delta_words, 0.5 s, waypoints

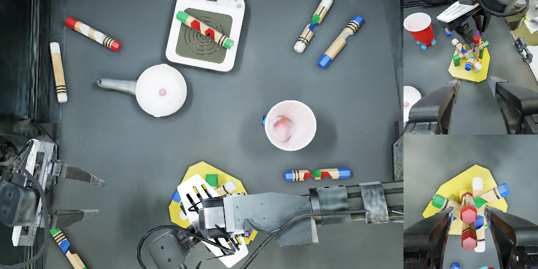R -41 716 -110, -29 94 -19, -54 1 84, 38. L -204 605 -59, 83 53 -16, -19 0 -98, 35. Camera 863, -5 100 7, 100 6 0

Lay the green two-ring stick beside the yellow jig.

R right 13 up 48 away 27 cw 4 open 1 L right 0 tipaway 0 open 1
